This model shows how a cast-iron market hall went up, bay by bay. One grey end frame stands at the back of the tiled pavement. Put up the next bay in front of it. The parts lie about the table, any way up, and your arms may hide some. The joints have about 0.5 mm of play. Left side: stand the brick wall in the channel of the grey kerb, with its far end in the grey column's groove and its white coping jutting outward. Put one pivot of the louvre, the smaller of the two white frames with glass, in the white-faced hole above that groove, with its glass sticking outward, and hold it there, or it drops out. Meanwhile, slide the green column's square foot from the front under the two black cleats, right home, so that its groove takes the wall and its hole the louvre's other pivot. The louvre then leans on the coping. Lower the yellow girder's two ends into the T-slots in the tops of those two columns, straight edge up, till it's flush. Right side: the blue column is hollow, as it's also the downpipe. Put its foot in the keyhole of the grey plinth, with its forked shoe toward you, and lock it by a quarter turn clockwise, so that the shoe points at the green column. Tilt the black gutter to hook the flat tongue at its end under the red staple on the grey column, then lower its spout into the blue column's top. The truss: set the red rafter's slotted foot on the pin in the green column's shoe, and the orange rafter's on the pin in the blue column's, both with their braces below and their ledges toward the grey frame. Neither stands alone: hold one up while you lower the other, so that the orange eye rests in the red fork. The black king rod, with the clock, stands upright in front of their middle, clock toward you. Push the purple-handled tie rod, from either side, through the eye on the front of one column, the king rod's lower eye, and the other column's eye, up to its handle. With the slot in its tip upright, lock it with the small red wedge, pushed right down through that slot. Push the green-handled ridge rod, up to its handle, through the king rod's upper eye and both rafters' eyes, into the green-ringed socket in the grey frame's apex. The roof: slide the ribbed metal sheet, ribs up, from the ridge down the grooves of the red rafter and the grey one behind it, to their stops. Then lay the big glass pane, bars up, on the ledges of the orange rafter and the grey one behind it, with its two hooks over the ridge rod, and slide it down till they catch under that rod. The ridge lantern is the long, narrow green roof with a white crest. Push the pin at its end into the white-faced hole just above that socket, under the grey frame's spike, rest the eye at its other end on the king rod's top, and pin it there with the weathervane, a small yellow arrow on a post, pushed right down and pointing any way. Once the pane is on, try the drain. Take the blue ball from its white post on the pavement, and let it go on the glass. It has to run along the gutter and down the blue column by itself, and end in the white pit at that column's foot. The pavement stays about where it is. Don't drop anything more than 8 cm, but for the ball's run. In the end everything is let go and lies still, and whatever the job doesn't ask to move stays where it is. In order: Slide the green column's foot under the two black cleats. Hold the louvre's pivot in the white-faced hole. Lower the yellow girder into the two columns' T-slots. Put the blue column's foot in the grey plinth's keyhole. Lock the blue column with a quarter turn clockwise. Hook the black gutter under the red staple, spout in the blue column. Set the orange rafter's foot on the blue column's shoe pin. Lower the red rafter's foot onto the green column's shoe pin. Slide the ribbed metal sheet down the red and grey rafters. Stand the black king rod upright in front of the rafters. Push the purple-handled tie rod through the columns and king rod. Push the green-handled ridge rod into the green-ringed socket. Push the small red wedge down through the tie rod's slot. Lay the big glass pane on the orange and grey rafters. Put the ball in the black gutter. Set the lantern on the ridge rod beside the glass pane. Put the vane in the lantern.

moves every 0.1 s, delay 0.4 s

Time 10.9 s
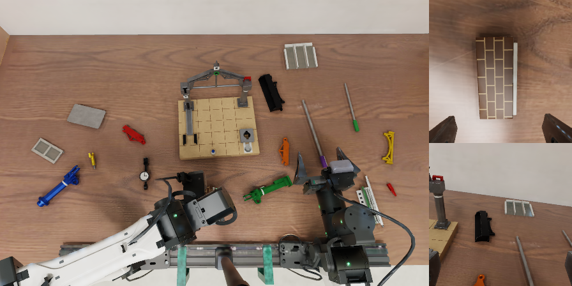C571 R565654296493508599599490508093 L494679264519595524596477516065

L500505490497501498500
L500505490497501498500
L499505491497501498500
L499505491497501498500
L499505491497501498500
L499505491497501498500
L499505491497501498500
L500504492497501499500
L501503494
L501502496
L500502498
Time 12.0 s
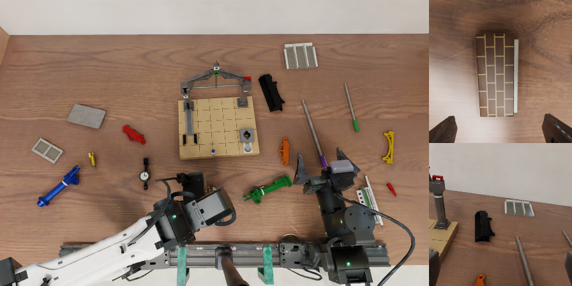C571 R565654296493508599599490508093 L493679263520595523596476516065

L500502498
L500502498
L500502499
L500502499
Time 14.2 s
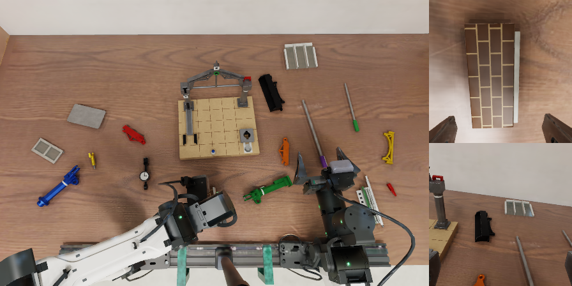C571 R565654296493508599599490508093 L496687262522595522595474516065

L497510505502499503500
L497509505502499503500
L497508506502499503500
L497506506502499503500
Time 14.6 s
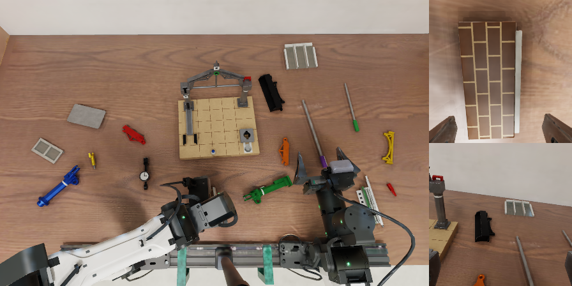C571 R565654296493508599599490508093 L497690263523595522595473516065

L496504505502499503500
L496502505503499502500
L496501505503499502500
L496501505503499502500
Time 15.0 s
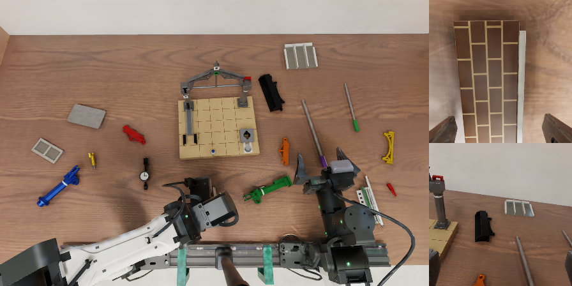C571 R565654296493508599599490508093 L498692263523595522595474516065

L497500505502499502500
L497500505502499502500
L497500505502499502500
L497500505502499502500
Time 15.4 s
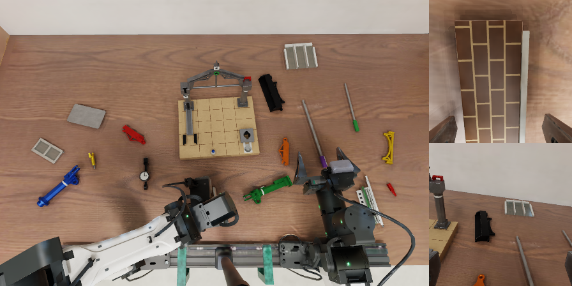C571 R565654296493508599599490508093 L497693263522595522595474516065

L497500504502499502500
L497500504
L498500504
L498500503
L498500503
L498499503
L498500503
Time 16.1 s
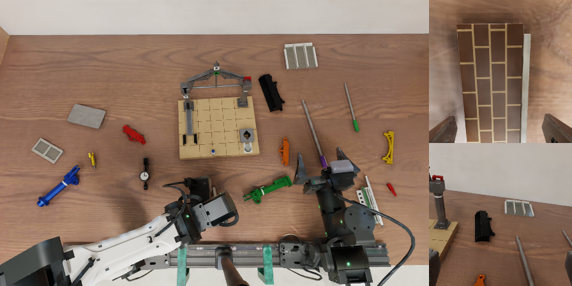C571 R565654296493508599599490508093 L497693263522595523595474516065

L498499503
L498499503
L498499503
L498499503
L498499503
L499499502
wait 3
L501499501501500500460
L501499501501500500460
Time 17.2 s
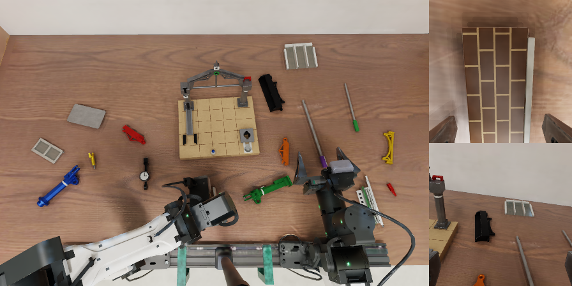C571 R565654296493508599599490508093 L496693264521595523595475517065

L501499501501500499460
L501499500500501499460
L501500500500501500460
hold
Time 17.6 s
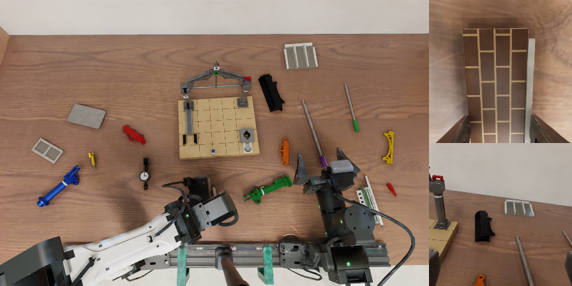C571 R565654296493508599599490508093 L496693264520595524595475517044

hold
hold
hold
R497500500499498497500 L502491500
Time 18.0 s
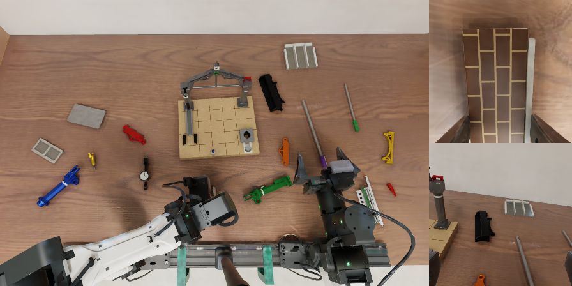C571 R565654296493508599599490508093 L496693264520595524596476516044

R493500499498497494500 L502482499
R487500499496494487500 L505468502501502497490
R482498498495491482500 L510456506502504493490
R482492497496490478500 L516458512504511488490
R483486497498489477500 L517467514503517487490
R483485497499488476500 L515476511502522487490
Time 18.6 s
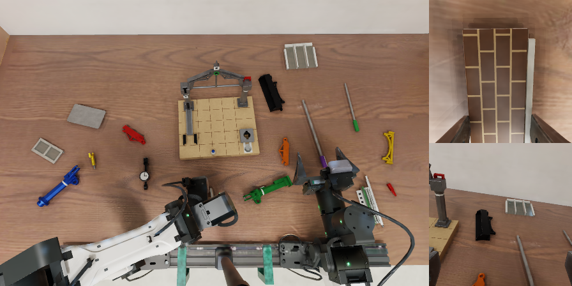C571 R562655296489511599598487512093 L493691263515596522597481516044

R482487497499488475500 L518477510501526486490
R480488496500487475500 L520477509502529485490
R482488496500487476500 L520477508502530485490
R484488497501487476500 L521475508503531484490
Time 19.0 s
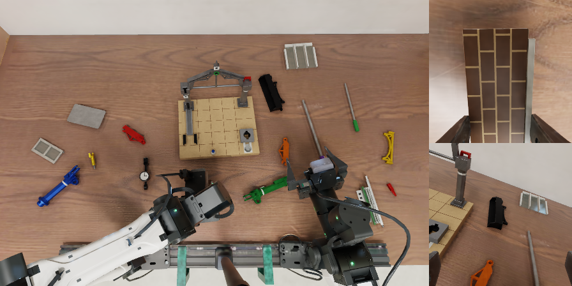C571 R557656294481521596591468525093 L494682268525594523596473507044

R484487498502487476500 L522474509503531483490
R483487497502486476500 L522475509503532483490
R483488497502486476500 L521476508503532483490
R483487497503486477466 L521475508504532483490
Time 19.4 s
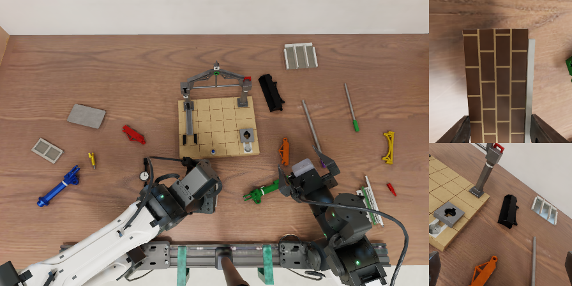C571 R550656292472531591577450540093 L496679272538591516592464486044

R483488498504485477466 L520474507504532483490
R483488498504485478484 L520474508504531482490
R483489497504484478500 L519474509504531482490
R483488497505484478500 L519474509505530481490
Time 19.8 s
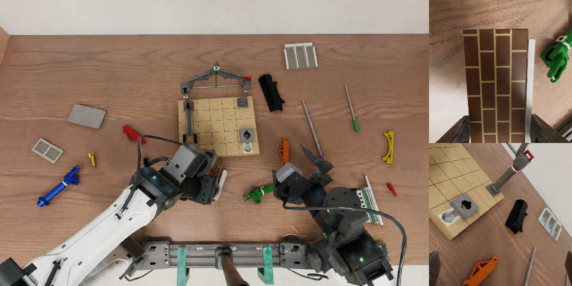C571 R544656290465539585555435552075 L498675277550586505582455464044

R483488497505484479500 L519473510506530480490
R483488497506483479500 L519472511506529480490
R483489496506483479500 L518473512506529479490
R482489496506483480500 L517475510506524480490
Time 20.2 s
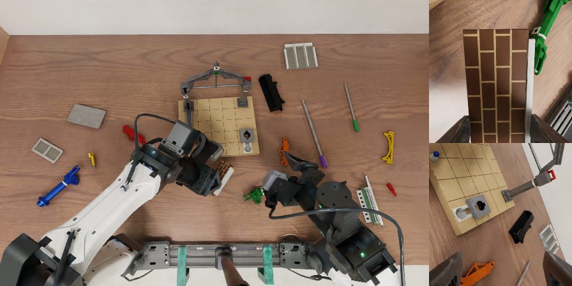C571 R539656289460547579530426559059 L500672281558581490565447446044

R482489496506483480500 L516477509507520482490
R483489496507482480500 L514480505506513485490
R483489496507482481500 L512483504504508488490
R482489496508482482500 L510486502502504490490
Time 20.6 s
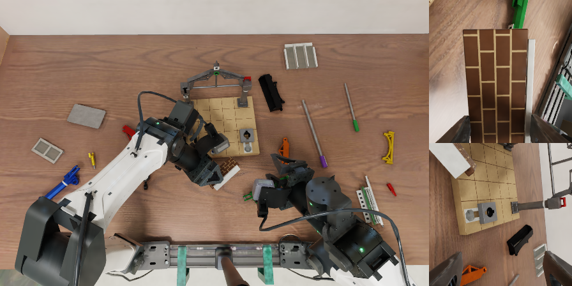C571 R533656286457554572503421561059 L502669284562574474543440432044

R483489496508483483500 L509487503501502492490
R488489497507487487500 L509487503500501492490
R490489499506489489500 L509487503500501493490
R490489499506490491500 L509488503500500493490
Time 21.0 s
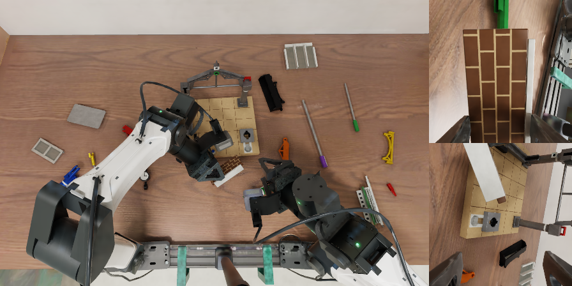C571 R528656284455560566476421556059 L503667285564571471532441426044

R489490499505490491500 L509488502499500493490
R490491498505490491500 L508488502499500493490
R490490498505491492500 L508488502499500493490
R490490498505491492500 L509488502499500493490
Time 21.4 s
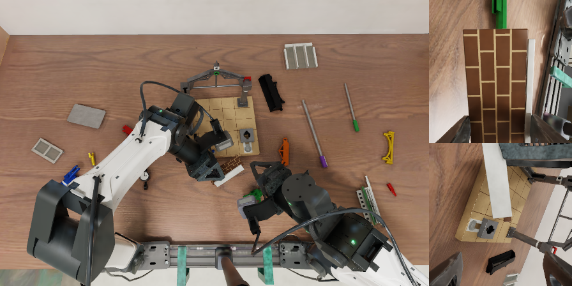C571 R525655282454563562460423549059 L503667285564571471531441425044

R492490500504493494500 L509488502499500493490
R495490502503496497500 L509488501499500493490
R496490502503498498500 L509488502499500493490
R496490502 L509488502499500493490
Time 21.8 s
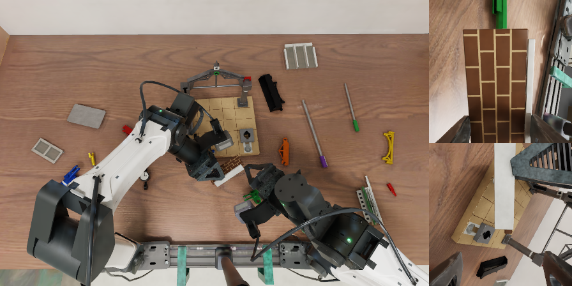C571 R523656281454566559449426543059 L503667285564571471531441425044

R496490502 L509488502499500493490
R496490502 L508488502499500493490
R496490502 L509488502499500493490
R496490502 L507490501500500494490
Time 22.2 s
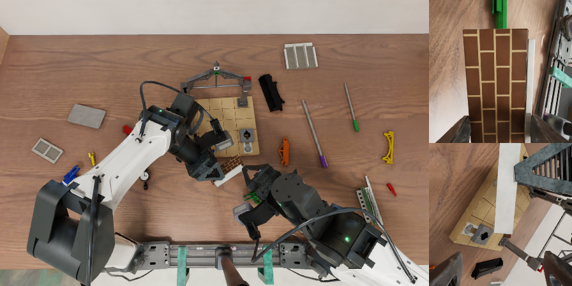C571 R522656281454567559445427541059 L503667285564571471531441425044

R498493502 L506491501500500495490
R499497501 L506491501500500495490
L506491501500500495490
L506491501500500495490
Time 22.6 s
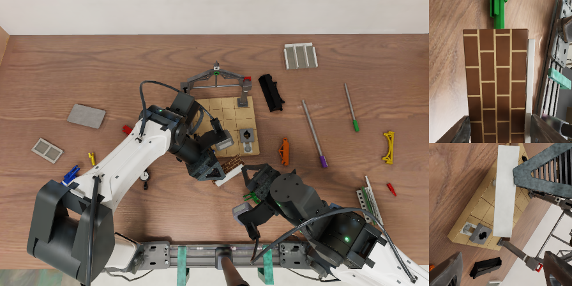C571 R522654281454566559445426540059 L504666285565570471530440425044

L506492501500500495490
L506492501500500495490
L505492502500500496490
L504493501500500496490
L504493502500500497490
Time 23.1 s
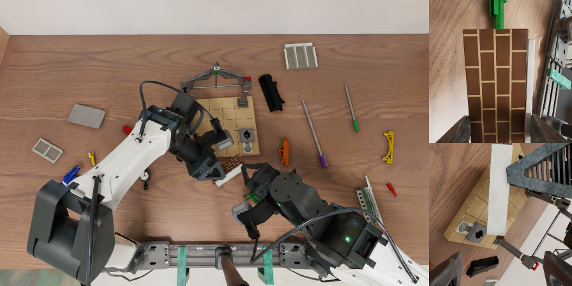C571 R522654281454566560445426539059 L504666285566569470529440425044

L504494502500500497490
L504494502500500497490
L504494501
L504494501
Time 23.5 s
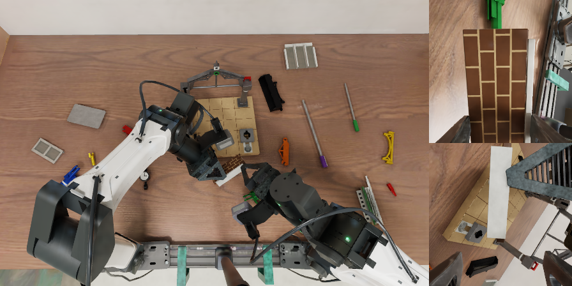C571 R521653281454566560445426539059 L504665285567568470529440425044

L504494501
L504495501
L504494501
L503495501
L503496501
L502496501
L502496501
L502496501
L502497501
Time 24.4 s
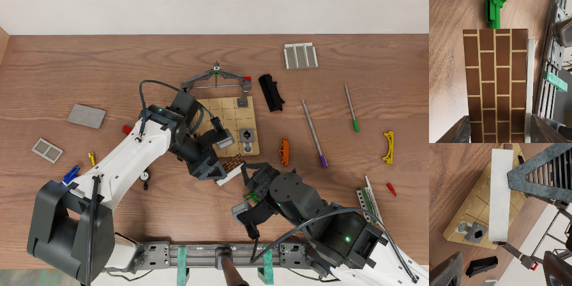C571 R521653281454566560445426539059 L505664285568568470528439425044

L502497501
L502497501
L502498501
L501498500
L501498500
L501498500
L501498500
L501498500
L501498500
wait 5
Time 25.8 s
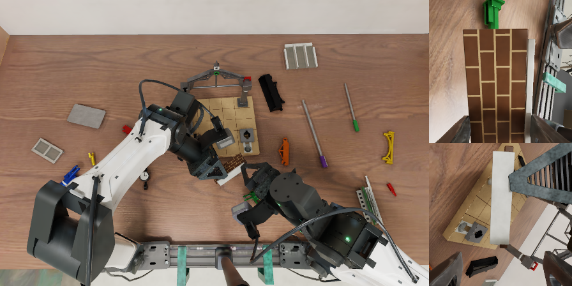C571 R521653281454566560445426539059 L505664285568567470527439426044

hold
R500501502
R499503504
R497507507500501501500
R494510510
R494515511499501502500
R497520509
R501522506497501499500
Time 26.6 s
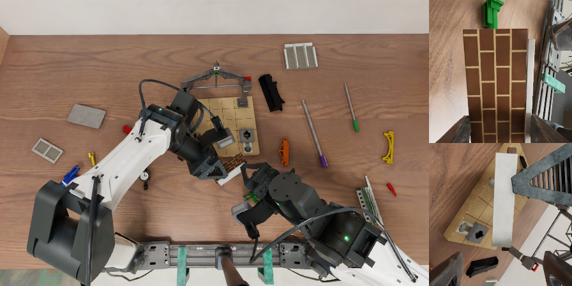C571 R521654282454566560444426538059 L505664285568567470527439426044

R501523503496501499500
R501521503497501500500
R501521503497501500500
R502521503496501500500
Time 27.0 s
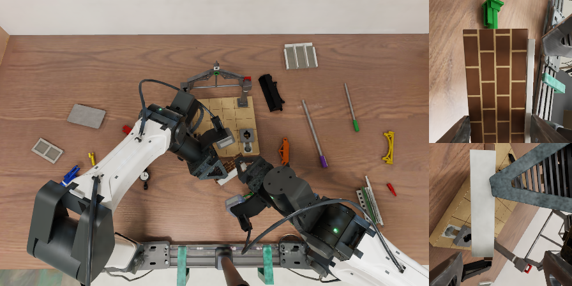C571 R518654286453563561447424537059 L505664285568567470527439426044

R502520503496500500500
R502519502496500500500
R502518500497500500500
R503516498
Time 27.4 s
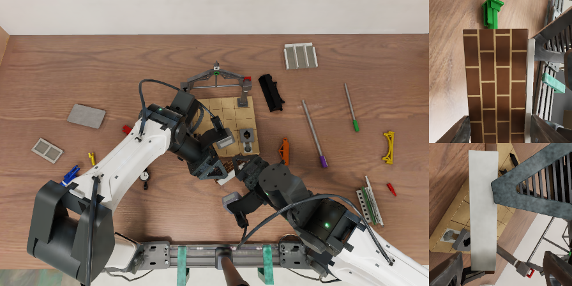C571 R516656288453563562447424538059 L505664285568567470527439426044

R505515497497500499500
R505513497
R505513497
R505513497
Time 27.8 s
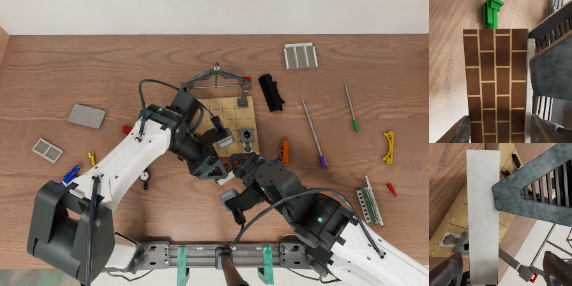C571 R515659289453564561447425539059 L505664285568567470527439426044

R505513497
R505513497
R505513497
R504509498
R502504499
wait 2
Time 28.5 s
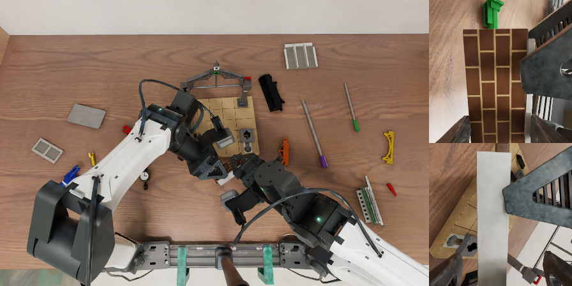C571 R516661288454566560446426540059 L505664285568567470527439426044

hold
hold
hold
hold
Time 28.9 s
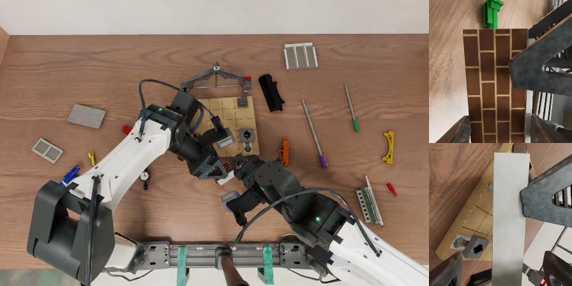C571 R517662288454566559446426541059 L505664285568567470527439426044

hold
R500500500500500500460
R500500500500500500460
R500500500500500500462
R501501500500500499480
